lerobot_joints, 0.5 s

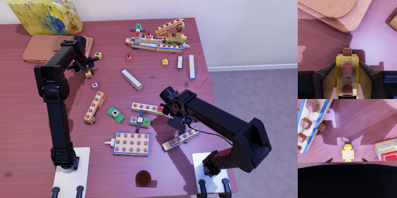R joints 39 85 55 -55 12 -115, 227 -165 61, 21 -10 -97, 43 90 0, 61. L joints 1 138 113 -53 -5 -23, 514 343 20, 23 12 -97, 44 -90 0, 31. Camera -110 -43 851, 47 2 -88, 4 -100 0
{"right_j1.pos": 39.5, "right_j2.pos": 84.9, "right_j3.pos": 55.5, "right_j4.pos": -54.7, "right_j5.pos": 12.2, "right_j6.pos": -115.2, "right_grip.pos": 69, "left_j1.pos": 1.4, "left_j2.pos": 138.0, "left_j3.pos": 113.4, "left_j4.pos": -52.6, "left_j5.pos": -5.2, "left_j6.pos": -23.1, "left_grip.pos": 35}

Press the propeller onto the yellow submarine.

{"right_j1.pos": 39.8, "right_j2.pos": 85.6, "right_j3.pos": 55.1, "right_j4.pos": -53.5, "right_j5.pos": 13.9, "right_j6.pos": -115.6, "right_grip.pos": 69, "left_j1.pos": 1.4, "left_j2.pos": 138.0, "left_j3.pos": 113.4, "left_j4.pos": -52.6, "left_j5.pos": -5.2, "left_j6.pos": -23.1, "left_grip.pos": 0}
